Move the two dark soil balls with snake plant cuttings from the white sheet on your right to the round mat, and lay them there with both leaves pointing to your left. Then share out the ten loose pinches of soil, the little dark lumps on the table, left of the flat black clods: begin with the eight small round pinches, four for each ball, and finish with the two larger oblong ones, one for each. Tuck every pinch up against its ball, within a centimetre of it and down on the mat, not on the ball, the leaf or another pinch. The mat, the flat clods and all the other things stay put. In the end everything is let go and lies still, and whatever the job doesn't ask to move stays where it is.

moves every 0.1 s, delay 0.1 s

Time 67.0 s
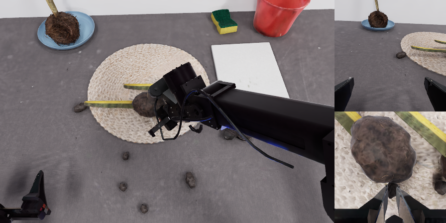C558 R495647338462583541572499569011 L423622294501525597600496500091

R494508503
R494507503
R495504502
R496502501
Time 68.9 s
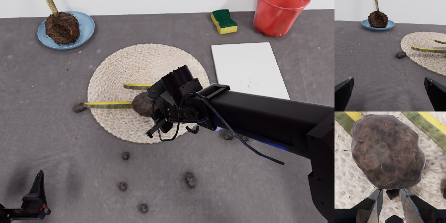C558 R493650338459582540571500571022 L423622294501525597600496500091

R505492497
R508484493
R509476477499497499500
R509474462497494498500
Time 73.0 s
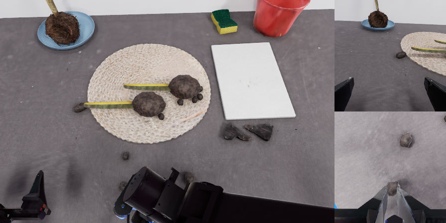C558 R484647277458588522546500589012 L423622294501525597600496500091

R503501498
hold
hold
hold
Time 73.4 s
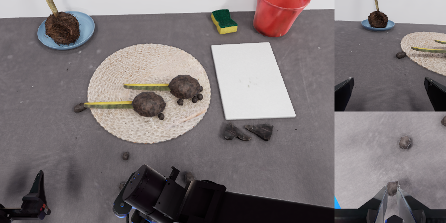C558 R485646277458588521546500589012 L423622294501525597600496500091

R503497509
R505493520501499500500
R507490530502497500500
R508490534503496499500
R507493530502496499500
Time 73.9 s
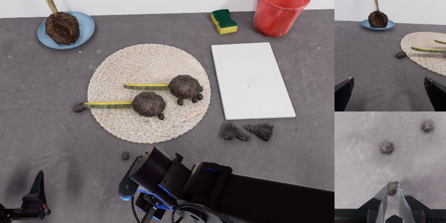C558 R487643286459588523546498589012 L423622294501525597600496500091

R508495531502496499500
R510496533501495499500
R511496535502495499500
R506498520501496499500
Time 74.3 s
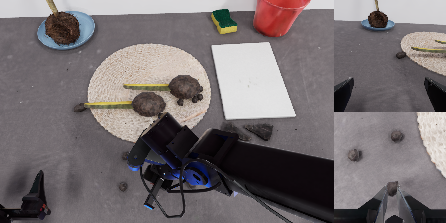C558 R491641299460588525543495590012 L423622294501525597600496500092

R506498520501496499500
R508498526501496500500
R513498536502496500500
R508499522501497500500
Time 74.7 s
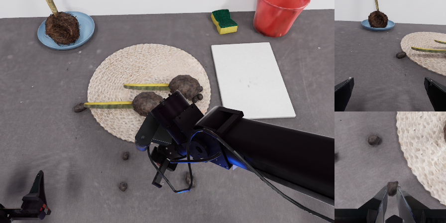C558 R495641312460588526541492591012 L423622294501525597600496500092

R506499519501496500500
R507499526501495500500
R511498535502496499500
R508499522501497499500
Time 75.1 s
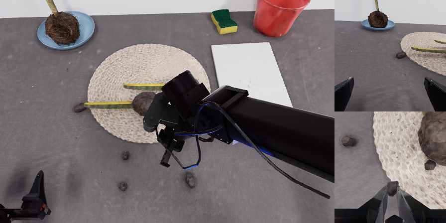C558 R497640321460588526538490592012 L423622294501525597600496500092

R505500519500496500500
R506501526500495500500
R511502535502496500500
R508502521501497500500
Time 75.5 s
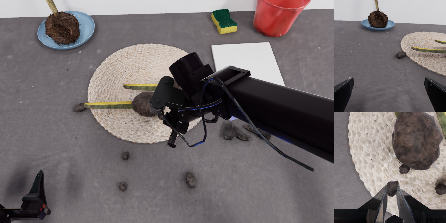C558 R501640332460588527535487593012 L423622294501525597600496500092

R500508515500496500500
R493512515500496500500
R496514517500497500500
R498511515
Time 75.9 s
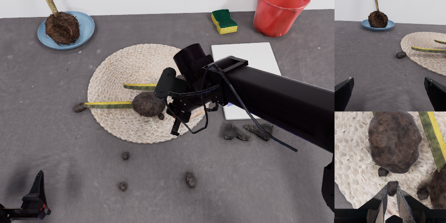C558 R501644340461588527532485594012 L423622294501525597600496500092

R498507512501498501500
R496508506
R494508503
R493508502
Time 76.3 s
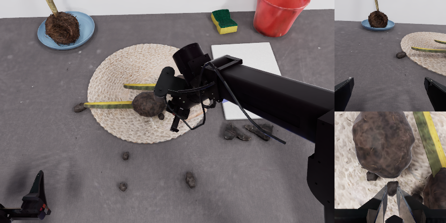C558 R501647343461588528531484594012 L423622294501525597600496500092

R492507502
R492507502
R493507502
R494505502
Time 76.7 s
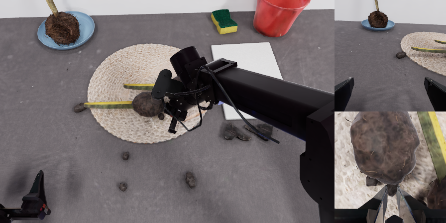C558 R500649344461588527531484594012 L423622294501525597600496500092

R495503501
R496501501
R497501501
R497501501
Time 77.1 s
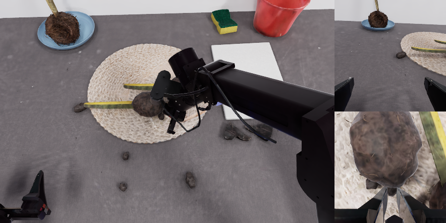C558 R499650344461588527530484594012 L423622294501525597600496500092

R497501501
R497500501
R498499500
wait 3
R499500500500499501514
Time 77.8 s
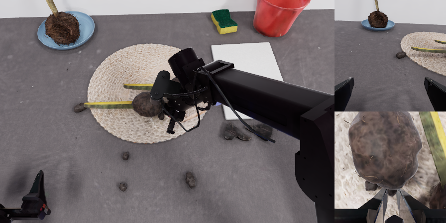C558 R499650344460588527530484594012 L423622294501525597600496500092

R499500500500500501512
R499500500500500500507
R502501500
R502501499
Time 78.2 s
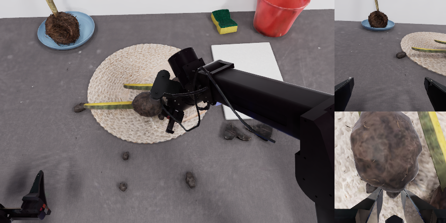C558 R498650344459587527530485594023 L423622294501525597600496500092

R502501499
R507493498
R511485497
R506475484499508502500
R499470472499516505500
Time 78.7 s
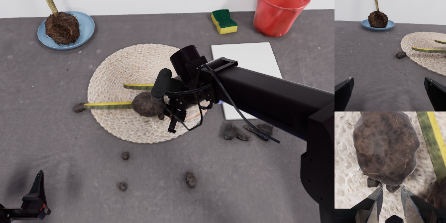C558 R500645342460587528533485593023 L423622294501525597600496500092

R477479459499523507506
R461489453499527508506
R454498450499530509508
R456498453499532509506
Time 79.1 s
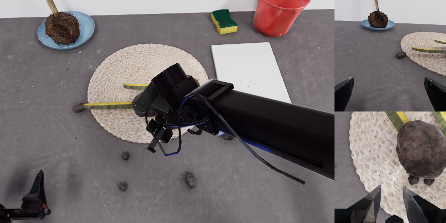C558 R487641321462585536558491581030 L423622294501525597600496500092

R461499462500531509505
R466503468500528508500
R480511484500520506500
R490516497500513503500
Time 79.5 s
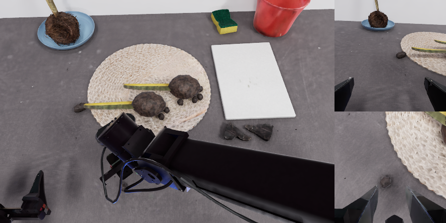C558 R473642307467583545578498562035 L423622294501525597600496500092

R499509506501508502500
R502502506502505501500
R501497505502502501500
R502497504
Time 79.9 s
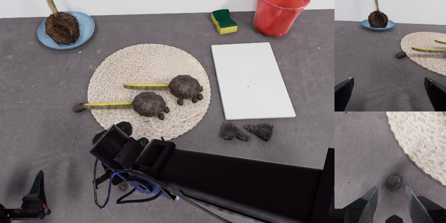C558 R471646306468583547583500556035 L423622294501525597600496500092

R502498503
R502498503
R502498503
R502498502
R501498501
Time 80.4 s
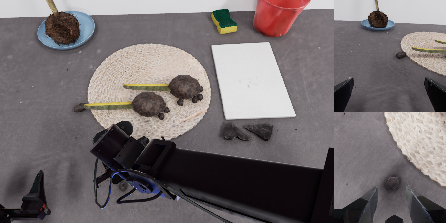C558 R472646307469582548584500555035 L423622294501525597600496500092

hold
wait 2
R499506502
R498512504
R497519506
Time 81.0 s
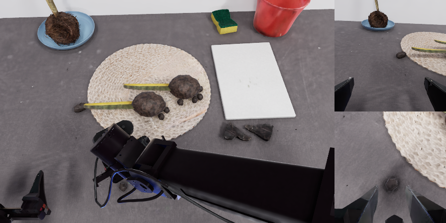C558 R471646308469582548584500554035 L423622294501525597600496500092

R497522506
R497516504
R498508501500500500474
R498503500500499500474
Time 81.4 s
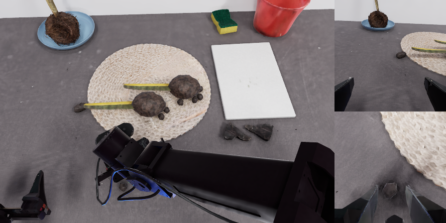C558 R471652310469582549585500553023 L423622294501525597600496500092

R499502499500499499486
R500503499500499499495
R500503499499499499495
R500503499499499499495
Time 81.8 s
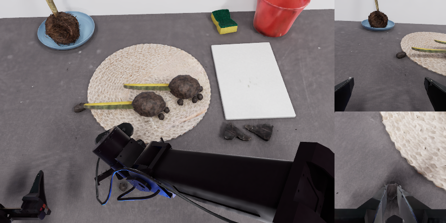C558 R470652310469582549584500554012 L423622294501525597600496500092

R500490499
R500477499
R500480499
R499489499500500501506
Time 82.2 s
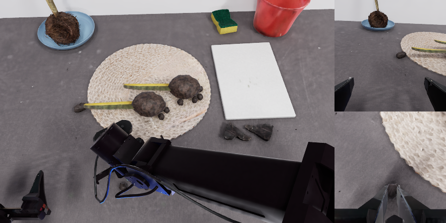C558 R470646310470582549584499554012 L423622294501525597600496500092

R500499498
hold
hold
hold
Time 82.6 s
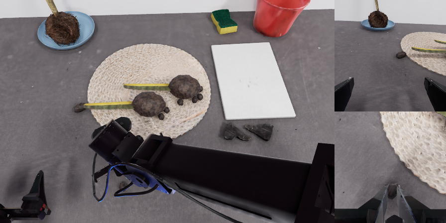C558 R471646310470582548584499554012 L423622294501525597600496500092

R502494506500507501500
R506489512500513501500
R510487519501518500500
R514490522500520499500
R517494523500521499500
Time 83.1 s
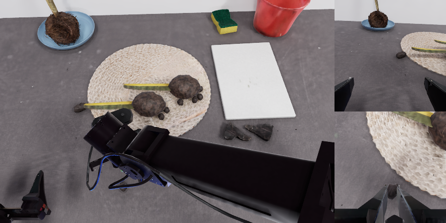C558 R472642316478582553592500538012 L423622294501525597600496500092

R518496522500522499500
R517498522500522499500
R517500522500521499500
R517505522500521499500
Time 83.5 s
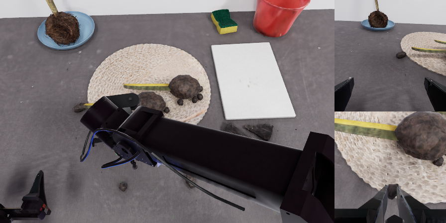C558 R476640325493582557599500513012 L423622294501525597600496500092

R516508522500521499500
R511507513500514499500
R509509510500512498500
R507510511500512499500
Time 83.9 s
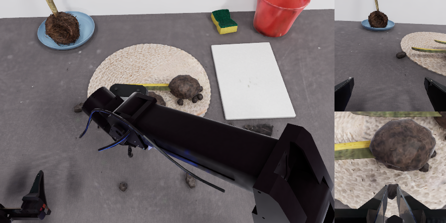C558 R479643331504582557600500493012 L423622294501525597600496500092

R509512511500512498500
R509508507500509498500
R506506505501505499500
R504506505
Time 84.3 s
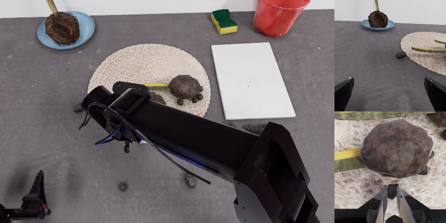C558 R480646333510582556599499483012 L423622294501525597600496500092

R504508507
R505509506
R505509506
R504508506
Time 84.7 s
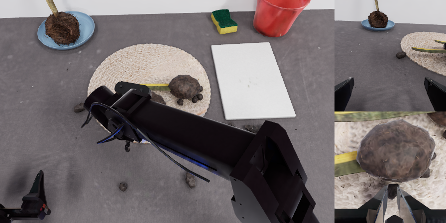C558 R480648335510582556598501482012 L423622294501525597600496500092

R504506504
R504504502
R503502501
R503502501
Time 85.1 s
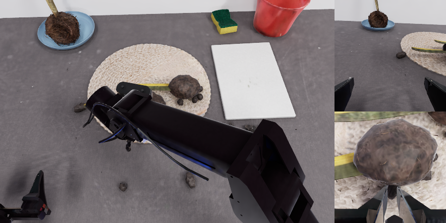C558 R481650336510582556598501481012 L423622294501525597600496500092

R503501501
R503501501
R503501501
R502500501
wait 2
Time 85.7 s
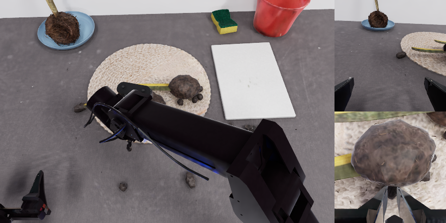C558 R481650336511582557598500481012 L423622294501525597600496500092

hold
R500501500500500499514
R500500500500500499512
R500499500500500500507
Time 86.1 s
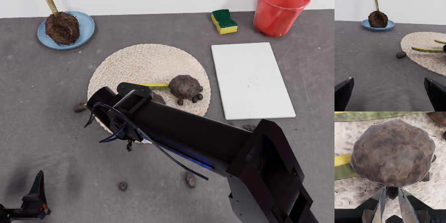C558 R482650336512582557598499481020 L423622294501525597600496500092

hold
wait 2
R498492495
R497484490
R493476475501495500500
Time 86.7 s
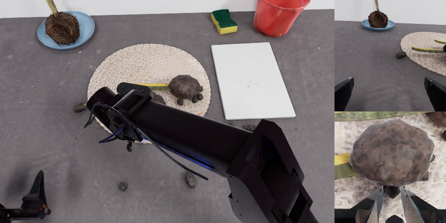C558 R481648335512582556598498482023 L423622294501525597600496500092

R490471463503491500500
R485479447505486501506
R482488438506484501506
R480496435506483501508
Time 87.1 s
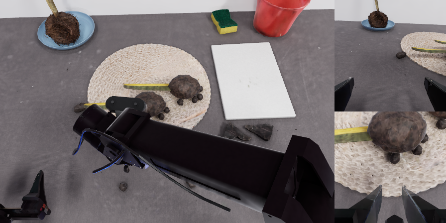C558 R478641315503579561600498498028 L423622294501525597600496500092

R480498435506484501506
R483501443506486501505
R484503449505488502500
R490509472504493502500
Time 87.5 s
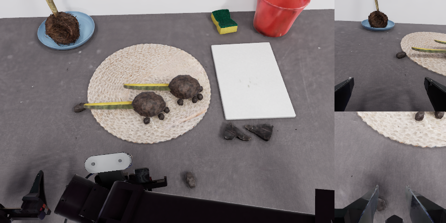C558 R473642293491576564599498517034 L423622294501525597600496500092

R493513490502497502500
R497509501
R500504502
hold
